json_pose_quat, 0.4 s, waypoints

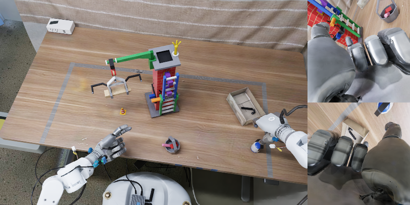R 460 -449 147, 7 -24 -97, -98 -21 -2, 54, tips -55 -131 236, -52 -196 236, -20 -143 134, 1 -143 131, 21 -149 124. L 411 87 171, 50 -82 27, 26 -15 -95, 44, tips -69 139 220, -68 193 221, -32 149 122, -11 151 120, 9 156 112. Camera 32 -62 1116, 47 6 -88, 12 -99 0
{"right": {"position": [0.460, -0.449, 0.147], "rotation": [0.072, 0.770, -0.626, 0.102], "gripper": 0.054, "thumb": [-0.055, -0.131, 0.236], "index": [-0.052, -0.196, 0.236], "middle": [-0.020, -0.143, 0.134], "ring": [0.001, -0.143, 0.131], "little": [0.021, -0.149, 0.124]}, "left": {"position": [0.411, 0.087, 0.171], "rotation": [0.271, -0.122, 0.592, -0.749], "gripper": 0.044, "thumb": [-0.069, 0.139, 0.220], "index": [-0.068, 0.193, 0.221], "middle": [-0.032, 0.149, 0.122], "ring": [-0.011, 0.151, 0.120], "little": [0.009, 0.156, 0.112]}}

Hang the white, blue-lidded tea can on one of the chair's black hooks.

{"right": {"position": [0.447, -0.474, 0.102], "rotation": [0.134, 0.763, -0.610, 0.170], "gripper": 0.057, "middle": [-0.020, -0.142, 0.135]}, "left": {"position": [0.402, 0.055, 0.175], "rotation": [0.231, -0.207, 0.513, -0.801], "gripper": 0.047, "thumb": [-0.068, 0.140, 0.220]}}
